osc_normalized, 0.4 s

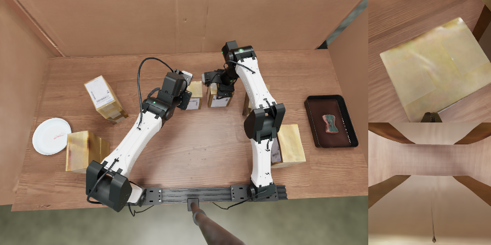R 454 -116 125, -2 26 -97, 100 3 -1, 78. L 400 43 214, 61 -32 -72, -46 -89 0, 0. Camera 34 43 908, 32 0 -95, -3 -100 -1

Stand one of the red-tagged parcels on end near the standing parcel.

[-0.003, -0.001, -0.065, 0.000, 0.005, 0.003, -0.43, 0.000, 0.000, 0.000, 0.000, 0.000, 0.000, 1.00]
